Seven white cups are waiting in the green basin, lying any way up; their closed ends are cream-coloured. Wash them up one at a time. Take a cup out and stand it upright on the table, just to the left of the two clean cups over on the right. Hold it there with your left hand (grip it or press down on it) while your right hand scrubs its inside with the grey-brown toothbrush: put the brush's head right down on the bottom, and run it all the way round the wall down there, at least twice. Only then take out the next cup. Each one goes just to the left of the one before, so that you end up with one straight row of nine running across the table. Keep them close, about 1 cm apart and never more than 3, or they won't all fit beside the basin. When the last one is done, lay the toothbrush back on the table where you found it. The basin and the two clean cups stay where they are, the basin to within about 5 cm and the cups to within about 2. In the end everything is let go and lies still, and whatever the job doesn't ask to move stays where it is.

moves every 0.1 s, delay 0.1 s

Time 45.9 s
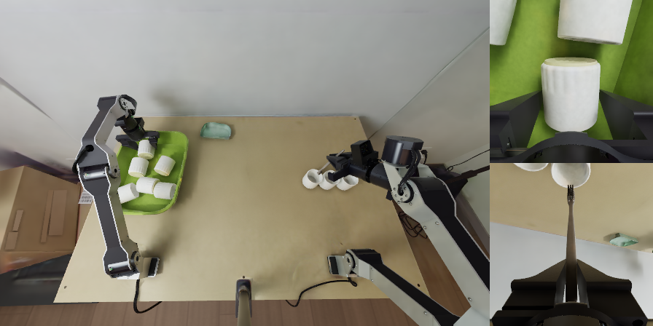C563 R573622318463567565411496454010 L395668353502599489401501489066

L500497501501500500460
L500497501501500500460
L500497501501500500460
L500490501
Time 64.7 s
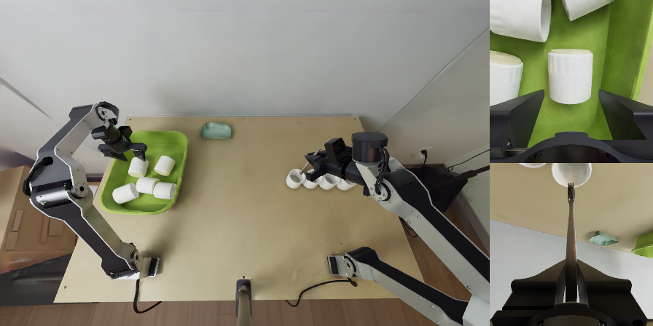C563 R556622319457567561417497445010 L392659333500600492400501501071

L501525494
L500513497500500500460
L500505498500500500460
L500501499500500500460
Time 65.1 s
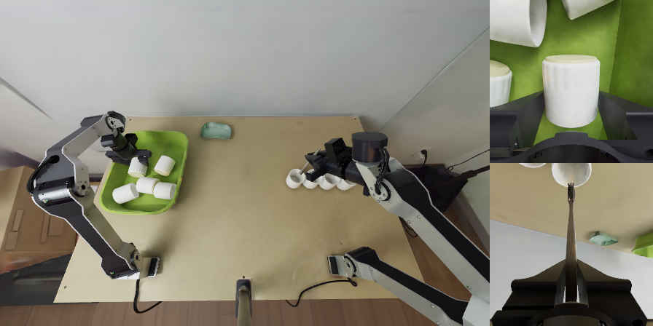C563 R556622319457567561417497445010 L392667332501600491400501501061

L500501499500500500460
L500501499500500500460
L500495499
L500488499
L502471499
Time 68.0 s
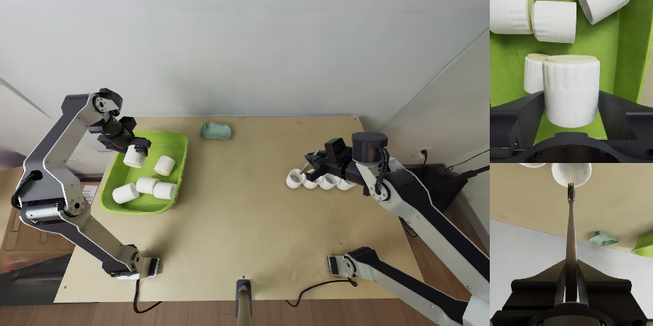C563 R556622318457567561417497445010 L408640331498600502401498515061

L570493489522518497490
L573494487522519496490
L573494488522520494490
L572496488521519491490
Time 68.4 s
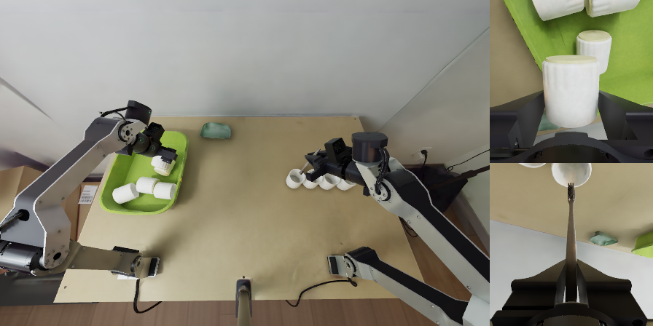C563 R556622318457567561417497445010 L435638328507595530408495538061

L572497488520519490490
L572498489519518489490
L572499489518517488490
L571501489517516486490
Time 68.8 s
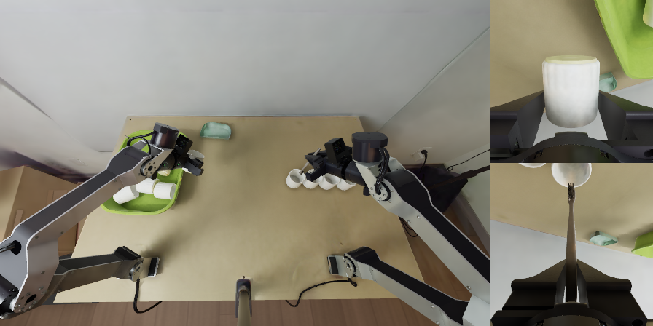C563 R556622319457567561417497445010 L463637325529582550419493558061

L570502489516516486490
L569504490514515485490
L570506491513514485490
L567510491511512485490
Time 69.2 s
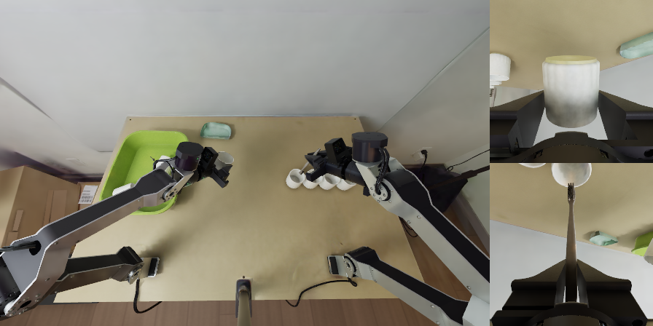C563 R556622318457567561417497445010 L490634321556559558432494573061

L566513491510512485490
L565516491509511485490
L564518492508510485490
L561522493507509486490
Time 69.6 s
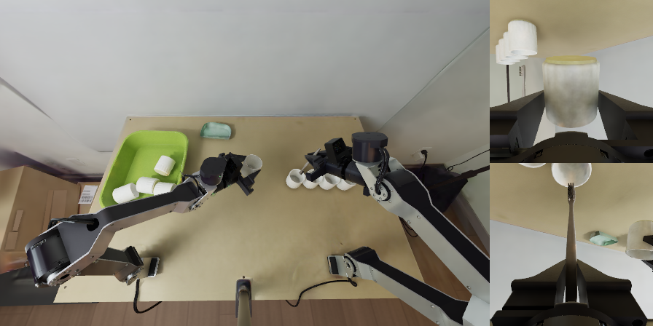C563 R556622318457567561417497445010 L515635318576535555442495582061

L559523495507509486490
L546530497505506489490
L535534500503504492490
L521542503502502495490
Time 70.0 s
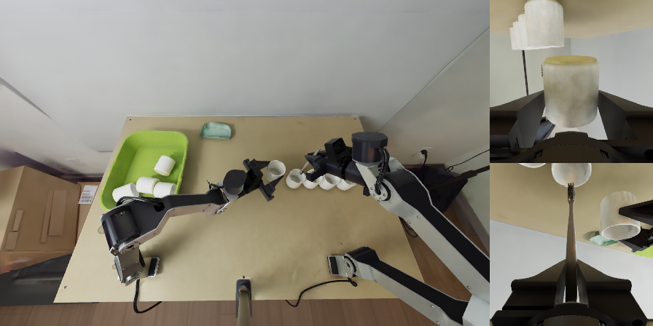C563 R556622318457567561417497445010 L537644316586515549451497587061

L513546504501501497490
L506544503
L504538502500500499490
L503525502
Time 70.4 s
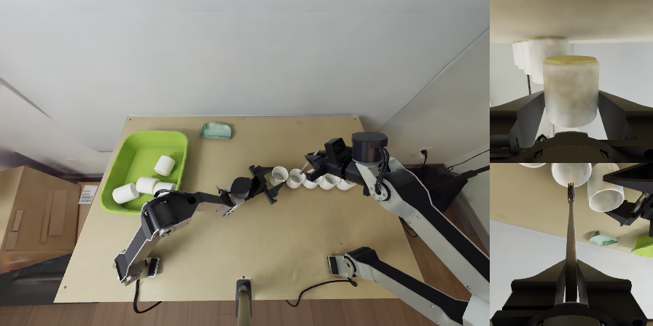C563 R556622318457567561417497445010 L540656317587512548452497588061

L502519501
R492501500500499500491 L501510500
R485502500500498500491 L501504500
R468505499500496500491 L500503500
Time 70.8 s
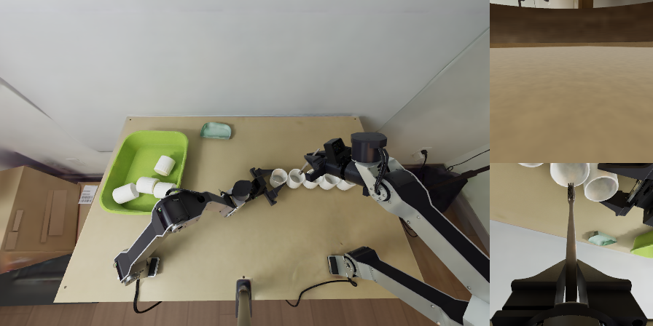C563 R554622318456566560417496444010 L541661317587510548452497588061

R456508500500495500491
R461517500500495499492
R474525502499497499491
R489538502
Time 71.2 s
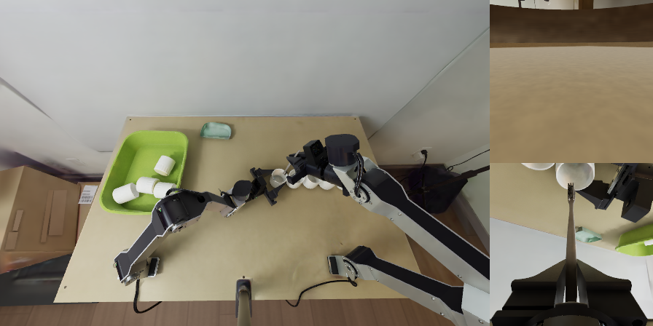C563 R540624318451564559422497438010 L541661317587510548452497588061

R497551500
R502550498498501498491
R503543498498501498491
R502530498
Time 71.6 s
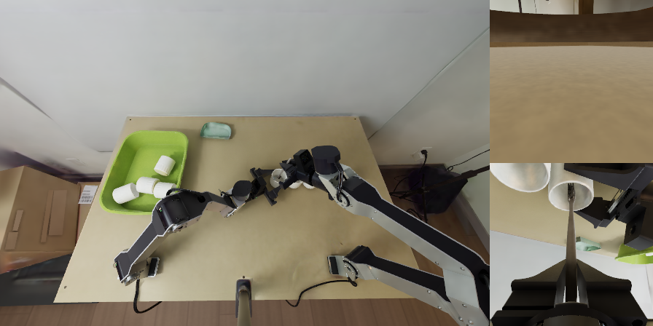C563 R538638319450564559422497437010 L541661317587510548452497588061

R502522499
R502513499
R502508500
R502505500
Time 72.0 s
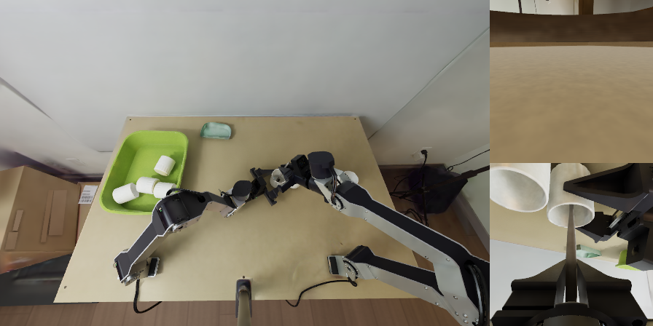C563 R538643318451565558422497437010 L541661317587510548452497588061

R501505500
R501505500
R502504500
R501503500
hold
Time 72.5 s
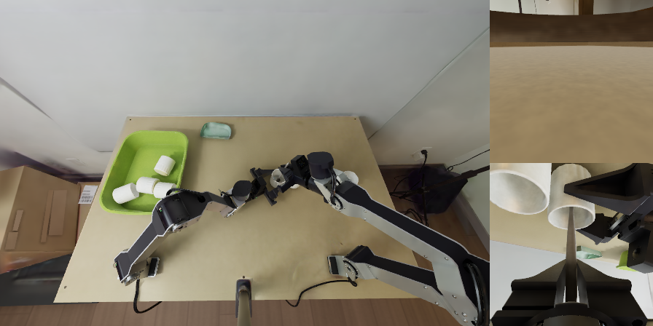C563 R538644318451565558422497438010 L541661317587510548452497588061

hold
hold
hold
R503499500499500497491
R506497501499501495491
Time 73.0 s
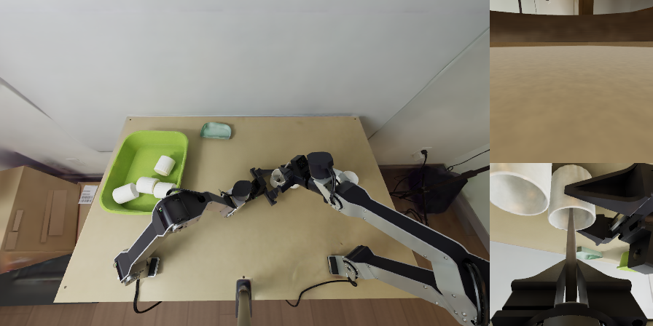C563 R538644318452566558421497438010 L541661317587510548452497588061

R509498506503501492491
R510498510508500492491
R501498510509499499491
R493496510509498507491
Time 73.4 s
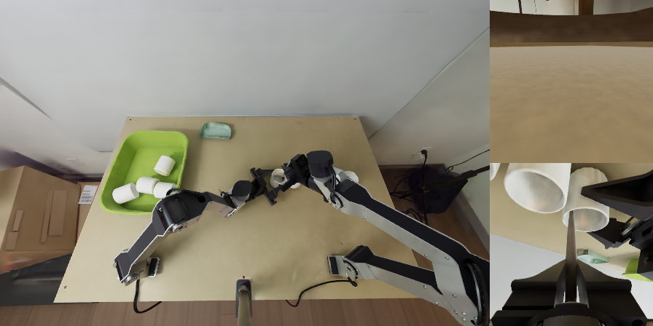C563 R541644321458566562421507439010 L541661317587510548452497588061

R490499505505499510491
R489499502502500511491
R488499497497499511491
R489500493493499510491
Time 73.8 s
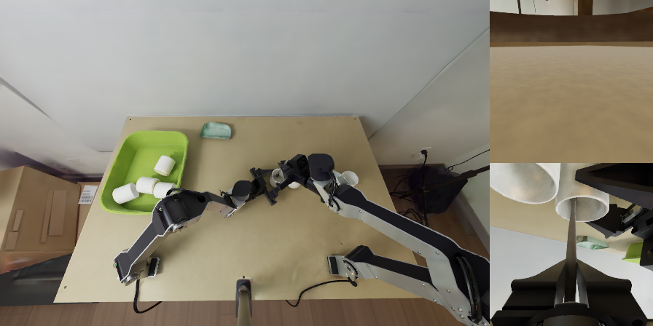C563 R537643323450557565421500439010 L541661318587510549451497587061

R493500489490499506491
R496500487489498502491
R500500486489498498491
R504500487489498495491
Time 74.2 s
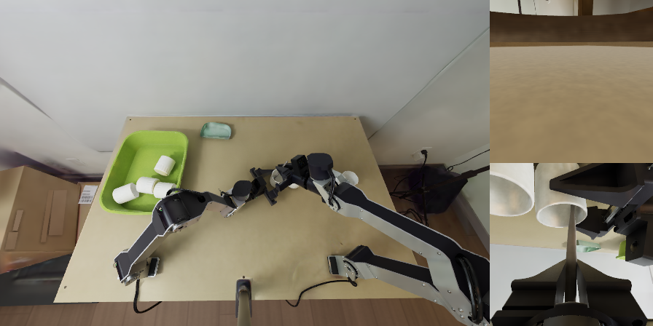C563 R535644319446562557421487440010 L541661317587510549451497587061

R507499490492498492491
R510499493494497490491
R511499498499498489492
R512499502503500489491
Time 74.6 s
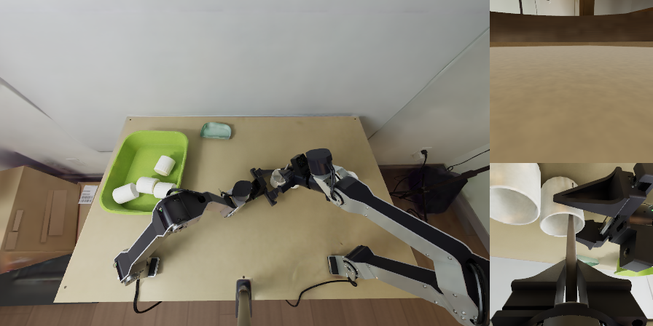C563 R538645315452573550421490439010 L541661317587510548452497588061

R510498508507500491491
R507497510510499493491
R502496512512499498492
R499497512512499502492
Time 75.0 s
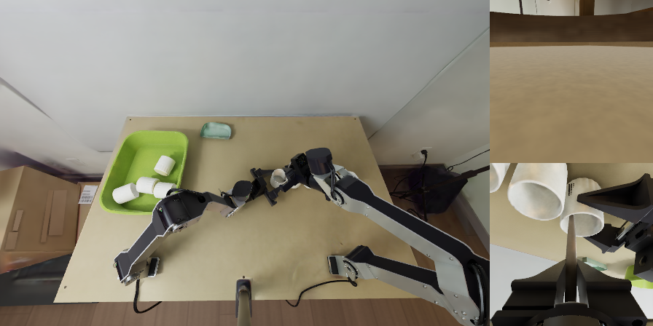C563 R542644319460572557421505439010 L541661317587510548452497588061

R495498510510499506492
R492497509509498508492
R489497506505499510491
R488498503502500512491
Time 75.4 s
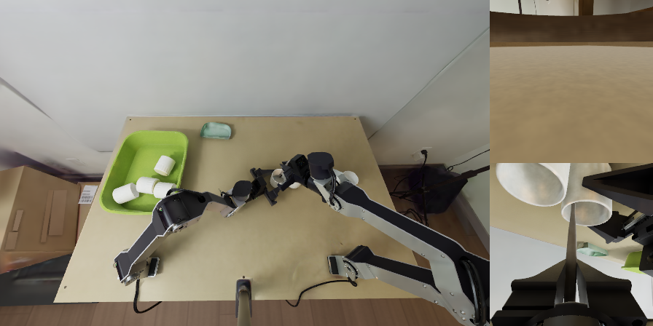C563 R539643322454561565421506438010 L541661317587510549451497587061

R488499497497499511491
R489500493494499509491
R493501489491499506492
R496500487489498503491
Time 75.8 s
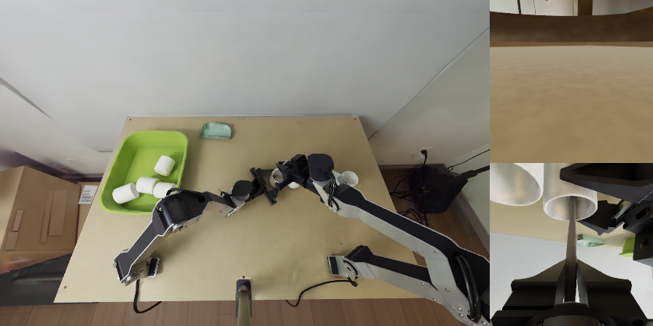C563 R536644321447557563421492440010 L541661318587510549451497587061

R501500486488498498492
R504500486488498495492
R508499490492498492492
R510499493495498490492
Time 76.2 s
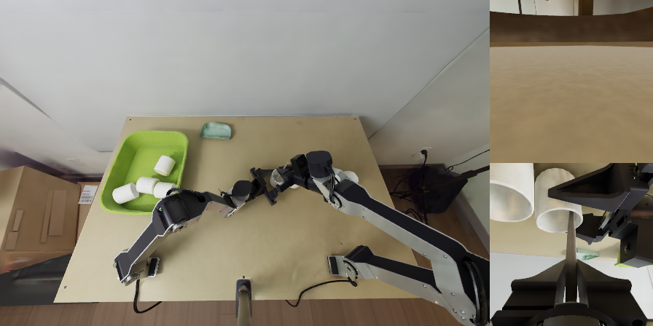C563 R536645316449568552421487440010 L541661317587510548452497588061

R512498499499498490492
R512498503503499489492
R511498508507500491492
R508498510510500493492
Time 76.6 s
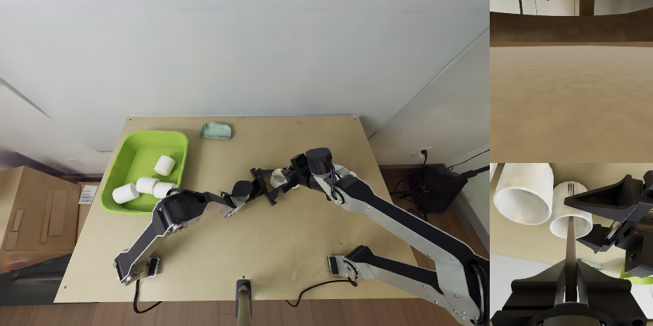C563 R541645316458575552421498439010 L541661317587510548452497588061

R502497512511499498492
R498497512512499502492
R494497511511499506492
R492498509509498508492
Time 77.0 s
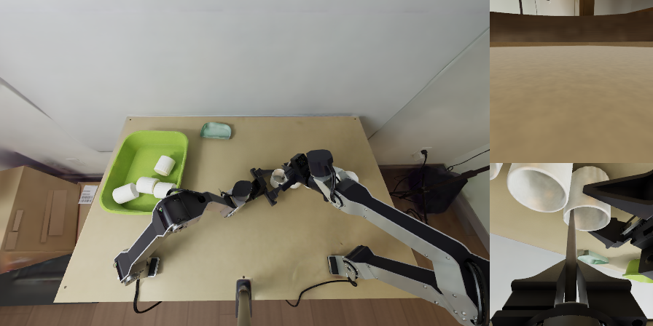C563 R541644321458566562421507439010 L541661317587510548452497588061

R490498505505499510492
R489498503502500512492
R488499497497499511492
R489500493494499509492
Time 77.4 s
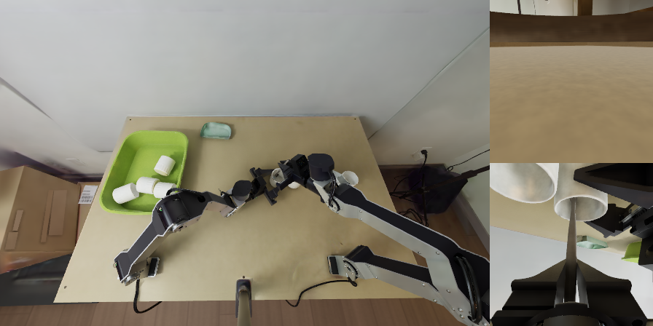C563 R537643322450557565421500439010 L541661318587510549451497587061

R493500489490499506492
R495500487488498503492
R500500486488498498492
R504500486489498495492
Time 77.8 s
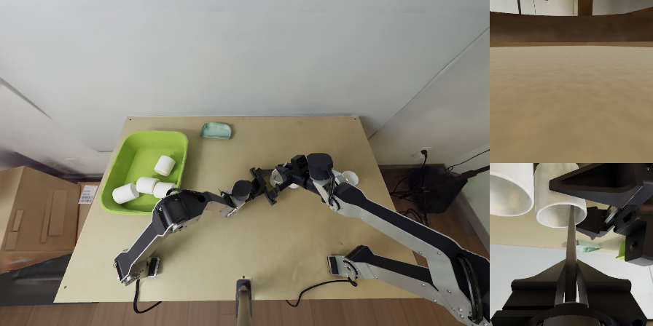C563 R535645319446562557421487440010 L541661318587510549451497587061

R508495494496498492492
R509491502503498491492
R506482506506499494492
R501474507507500499492
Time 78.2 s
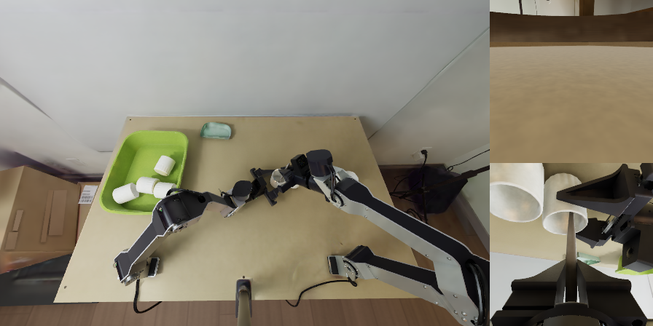C563 R538644316452570553421492439010 L541661317587510548452497588061

R499460507507500501492
R499452505505500501492
R499452504504499501492
R499457503504499502492
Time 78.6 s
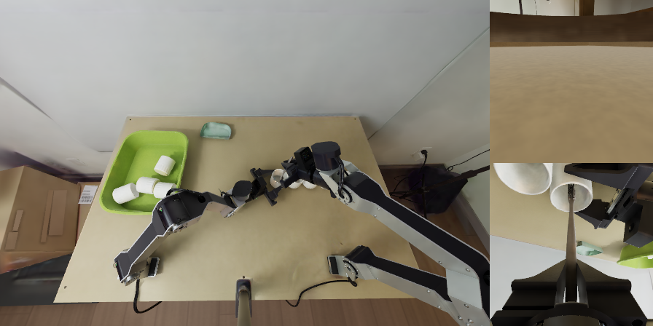C563 R539633318453568556421496439010 L541661317587510548452497588061

R499471501 L500498500500500500514
R499479501 L500497500500500500511
R500488500 L500497500500500500510
R500493500
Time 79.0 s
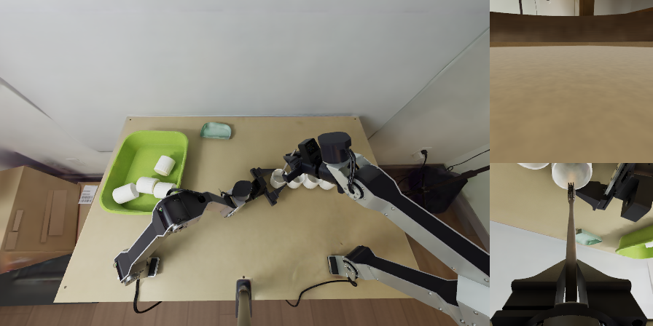C563 R538624319453567558421496439010 L541661317587510548452497588071

R500495500
R500496500
R500496500
R500496500
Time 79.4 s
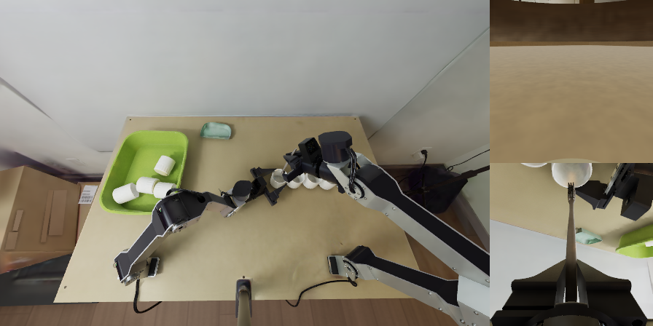C563 R538623319453567558421497439010 L541661317587510548452497588071

R500496500
R499497500
hold
hold
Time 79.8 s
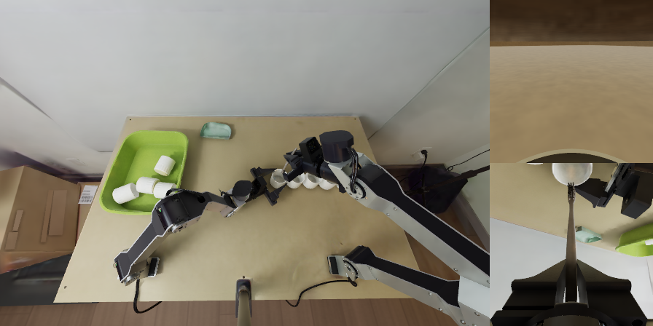C563 R538622319452566558421497439010 L541661317587510548452497588071

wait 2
L495496498
L491492495
L482484491499499501500
L475478488
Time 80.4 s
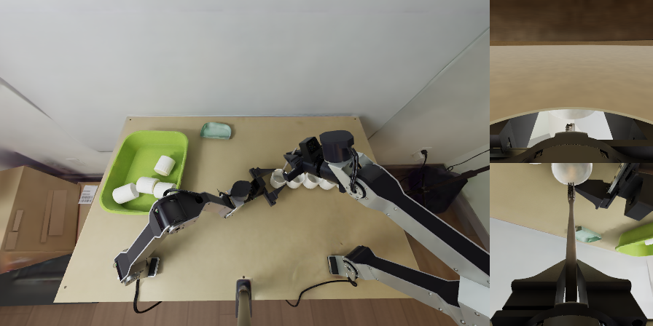C563 R538622319452566558421497439010 L539659316587511548452497588071

L465475493497497505500
L456478499495495510500
L446478507492492515500
L441477511491490518500
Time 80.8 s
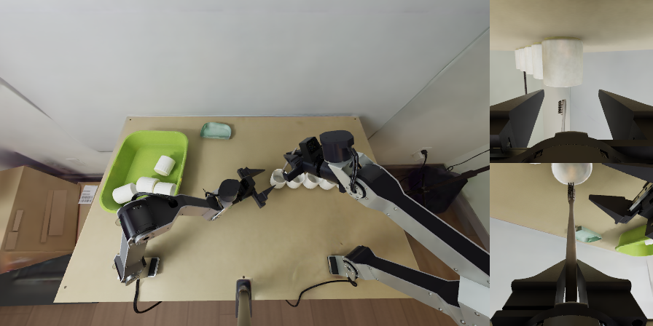C563 R538622319452566558421497439010 L526655314583524550449498586071

L439477513491489518500
L441477513490489517500
L441482514488488517500
L440484515488487518500
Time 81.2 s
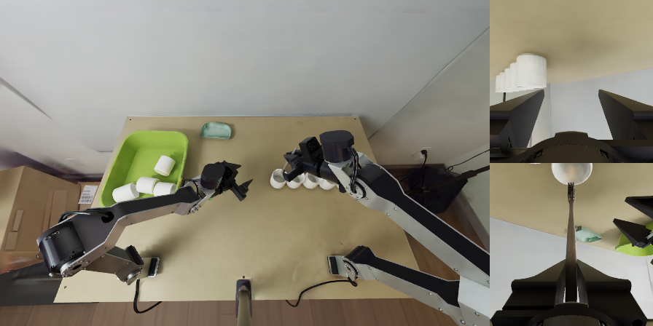C563 R538622319452566558421497439009 L502652317564555553438497578071

L439484517487487518500
L437487517484487518500
L434490518481485518500
L432492519480484518500
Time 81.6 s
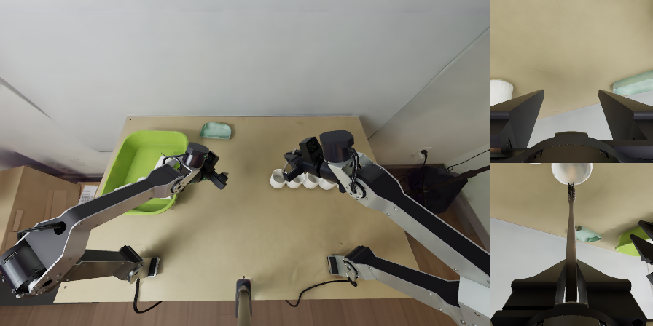C563 R538622319452566558421497439009 L478649322537581546426495568071

L431495520478484517500
L431501519476484516500
L431504518474484514500
L432505518473484512500
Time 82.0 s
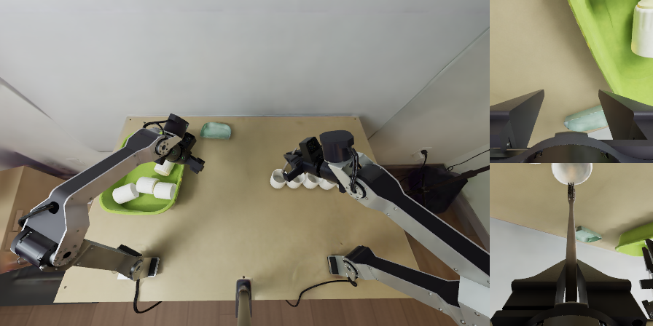C563 R538622319452566558421497439009 L451646327510597523415496552071

L439508517476486509500
L447510516478488507500
L459515512483490505500
L467518511487492503500
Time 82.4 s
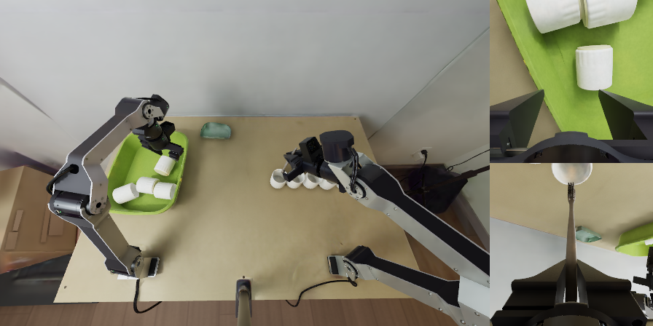C563 R538622319452566558421497439009 L429647332497600493407499537071

L478516507491495501500
L486514506494497501500
L493509503
L497505501
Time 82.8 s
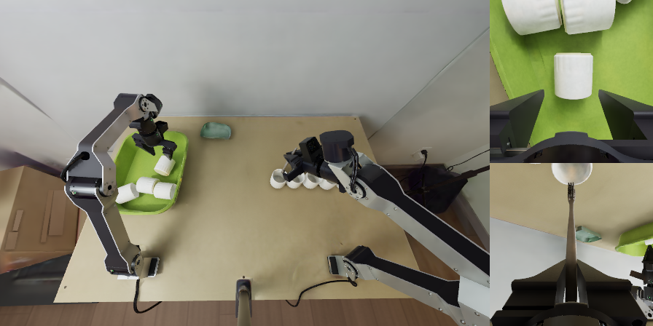C563 R538622319452566558421497439009 L421652335496598483405501530071

L498502501
hold
hold
hold
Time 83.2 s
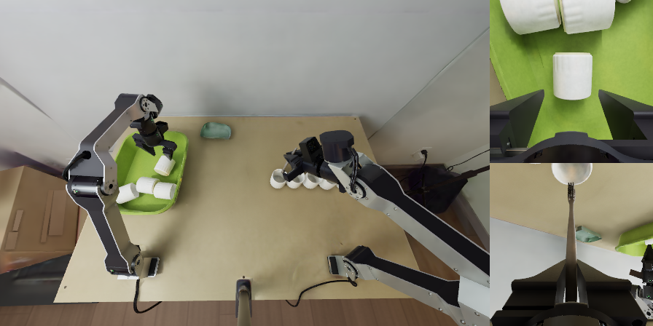C563 R538622319452566558421497439009 L421652335496598482405501530071

hold
hold
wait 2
L500508499
L500516499
